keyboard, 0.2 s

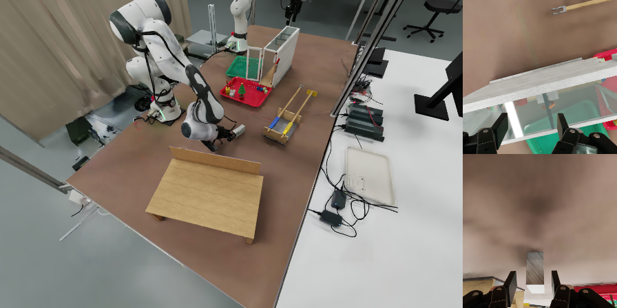R -16 818 744, 57 64 51, -67 0 74, 46. L 379 473 1406, 0 100 2, -71 1 -70, 63. Camera 864, -2 81 59, 100 2 0

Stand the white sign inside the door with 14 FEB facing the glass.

R> d8 f5 w8 L> a40 f10 s12 e13 x31
